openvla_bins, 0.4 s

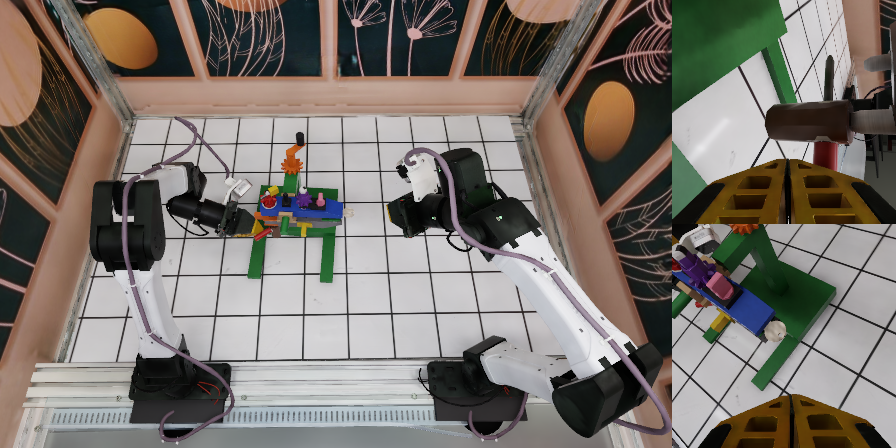R 108 -30 823, -57 -9 82, 78 -37 50, 0. L -177 14 999, 89 33 30, 37 -17 -91, 0. Camera 967, 1 -49 -87

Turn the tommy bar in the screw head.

128 128 128 128 128 128 0 129 131 124 127 116 105 0
